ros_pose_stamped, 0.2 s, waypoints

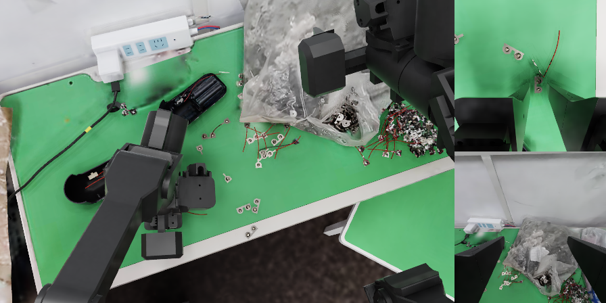R 355 -230 296, 78 -1 -62, -1 -100 0, 86. L 268 70 15, 1 0 -100, -97 26 -1, 23. Camera 141 2 767, 23 -8 -97, -32 -95 0
right_pose: {position: {x: 0.3551, y: -0.2298, z: 0.2961}, orientation: {x: 0.900, y: -0.005, z: 0.436, w: 0.001}}
right_gripper: {position: 0.0860}
left_pose: {position: {x: 0.2683, y: 0.0703, z: 0.0145}, orientation: {x: -0.607, y: 0.794, z: -0.001, w: 0.003}}
left_gripper: {position: 0.0226}

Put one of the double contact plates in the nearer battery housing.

right_pose: {position: {x: 0.3551, y: -0.2298, z: 0.2963}, orientation: {x: 0.900, y: -0.005, z: 0.436, w: 0.000}}
left_pose: {position: {x: 0.2685, y: 0.0704, z: 0.0096}, orientation: {x: -0.608, y: 0.794, z: 0.000, w: 0.002}}
left_gripper: {position: 0.0225}
